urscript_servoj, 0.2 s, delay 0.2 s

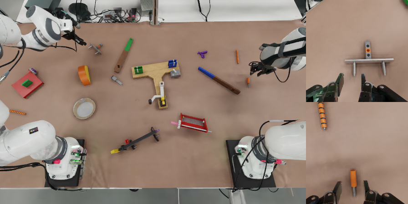R joints -8 8 -6 -145 3 154 -4, 455 -630 80, 1 0 -100, -18 -98 0, 39. L joints 24 39 -25 -103 -9 156 61, 720 522 85, 29 -28 -92, -69 -72 0, 32. Camera -53 19 934, 35 1 -94, 0 -100 -1
servoj([-0.1342, 0.1428, -0.0968, -2.5259, 0.0585, 2.6839, -0.0722]) # right
rq_move(137) # right
servoj([0.4272, 0.6763, -0.4380, -1.8051, -0.1597, 2.7195, 1.0593]) # left
rq_move(159) # left

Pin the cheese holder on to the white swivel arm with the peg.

servoj([-0.1364, 0.2565, -0.0810, -2.5118, 0.1046, 2.7796, -0.1122]) # right
servoj([0.4271, 0.6709, -0.4363, -1.8091, -0.1589, 2.7165, 1.0575]) # left
rq_move(157) # left
